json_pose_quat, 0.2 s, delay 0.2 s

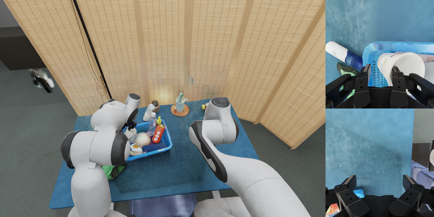R 333 -250 315, 3 -1 -100, -100 -1 -3, 85. L 568 246 136, -8 35 -93, 19 -91 -36, 35. Camera -83 -13 1096, 66 -2 -76, -6 -100 -3
{"right": {"position": [0.333, -0.250, 0.315], "rotation": [0.006, -0.709, 0.705, -0.012], "gripper": 0.085}, "left": {"position": [0.568, 0.246, 0.136], "rotation": [0.183, -0.978, -0.100, 0.024], "gripper": 0.035}}

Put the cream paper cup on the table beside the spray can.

{"left": {"position": [0.566, 0.244, 0.133], "rotation": [0.162, -0.982, -0.096, 0.018]}}
